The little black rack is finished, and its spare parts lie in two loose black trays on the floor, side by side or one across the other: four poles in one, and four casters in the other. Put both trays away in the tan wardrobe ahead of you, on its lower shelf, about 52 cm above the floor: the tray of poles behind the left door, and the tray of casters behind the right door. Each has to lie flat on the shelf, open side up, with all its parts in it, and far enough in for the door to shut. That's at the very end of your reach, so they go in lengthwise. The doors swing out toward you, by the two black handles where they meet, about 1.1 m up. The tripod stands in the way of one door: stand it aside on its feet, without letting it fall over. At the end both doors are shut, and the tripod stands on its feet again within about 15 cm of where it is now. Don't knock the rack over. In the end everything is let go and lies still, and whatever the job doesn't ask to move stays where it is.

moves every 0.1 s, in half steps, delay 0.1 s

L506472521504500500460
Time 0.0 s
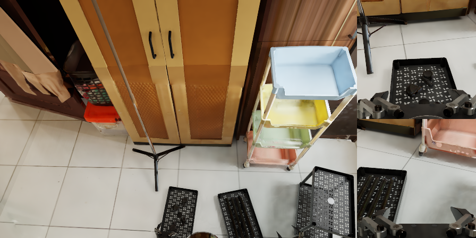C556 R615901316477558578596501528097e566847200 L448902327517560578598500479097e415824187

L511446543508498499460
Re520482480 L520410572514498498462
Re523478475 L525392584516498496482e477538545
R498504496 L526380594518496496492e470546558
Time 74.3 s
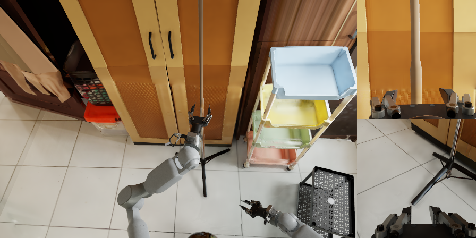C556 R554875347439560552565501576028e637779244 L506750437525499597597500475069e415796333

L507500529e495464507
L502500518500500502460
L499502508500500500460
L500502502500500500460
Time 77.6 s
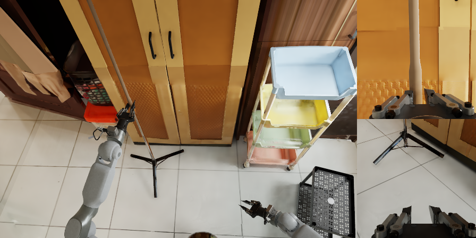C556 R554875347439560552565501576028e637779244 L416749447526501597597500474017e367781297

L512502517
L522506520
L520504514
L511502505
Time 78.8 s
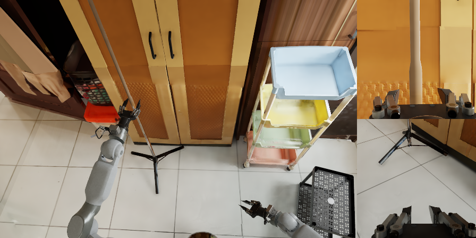C556 R554875347439560552565501576028e637779244 L418750451525498597597500475063e368782298

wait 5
L493500477500496500500
L487500453500492500500
L479498422500486502500
L479498402500484502500
L487496401500486502500
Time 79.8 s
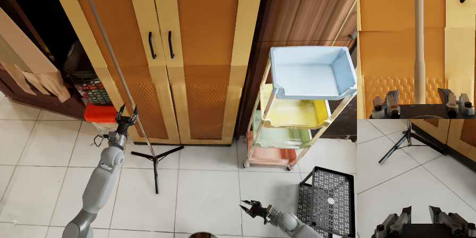C556 R554875347439560552565501576028e637779244 L413750440517499599599499483063e364782290

L492496410500488502500
L497498436500492500500
L497498456502494500500
L500500480
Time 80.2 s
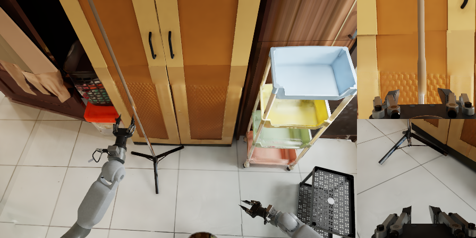C556 R554875347439560552565501576028e637779244 L411750425508499600600500492063e359780278

L499500492
hold
hold
hold
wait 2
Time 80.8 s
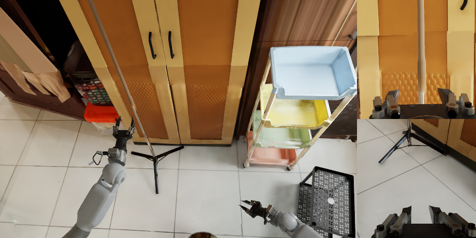C556 R554875347439560552565501576028e637779244 L411750423507498600600500493063e359779276

hold
hold
hold
hold
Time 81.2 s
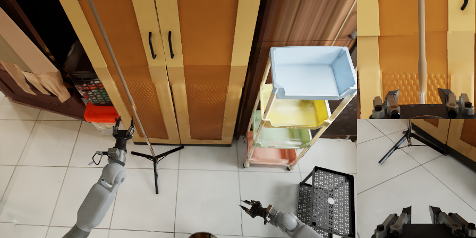C556 R554875347439560552565501576028e637779244 L411750423507498600600500493063e359779276

hold
hold
hold
hold
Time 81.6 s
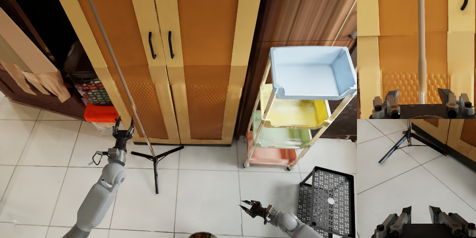C556 R554875347439560552565501576028e637779244 L411750423507498600600500493063e359779276

hold
hold
hold
hold
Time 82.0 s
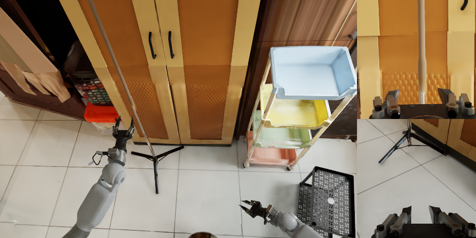C556 R554875347439560552565501576028e637779244 L411750423507498600600500493063e359779276

done
